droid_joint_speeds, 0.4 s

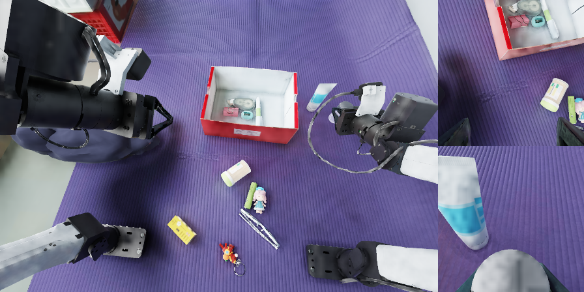R joints -8 92 34 24 -14 -9, 408 -326 74, 83 12 -54, 15 -99 1, 37. L joints -30 67 75 -63 5 -19, 242 151 255, 44 -35 -82, -29 -93 24, 65. Camera 56 -5 560, 40 7 -92, 9 -100 -4

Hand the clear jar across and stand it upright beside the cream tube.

[0.00, 0.18, -0.07, 0.21, 0.01, -0.01, 1.00, 0.48, -0.55, -0.34, 0.05, 0.16, 0.48, 0.32]
